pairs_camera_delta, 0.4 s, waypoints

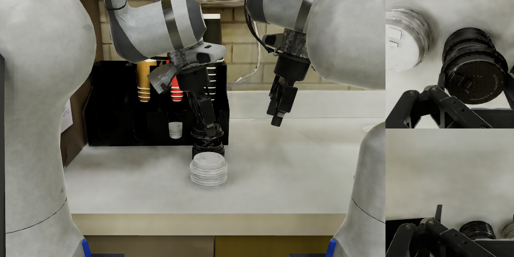R 204 -21 799, -24 91 35, -10 34 -94, 87. L 35 1 792, 25 89 38, -23 -33 92, 76. Camera 352, -1 -94 -34

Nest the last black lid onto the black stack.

R: position x=+0 y=+0 z=+0 rotation rx=-0.1 ry=+0.0 rz=+0.1 grip=+1 | L: position x=+4 y=+11 z=+3 rotation rx=-0.4 ry=-1.1 rz=+0.0 grip=-39
